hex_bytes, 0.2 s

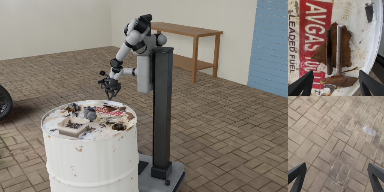R -363 881 2706, -58 68 45, 40 -24 89, 89. L -211 709 1921, -15 99 8, 38 -2 93, 63. Base. Camera 794, 0 34 94, 100 0 0

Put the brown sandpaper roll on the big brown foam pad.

8008008008008008000308287436048027CE804000800800800
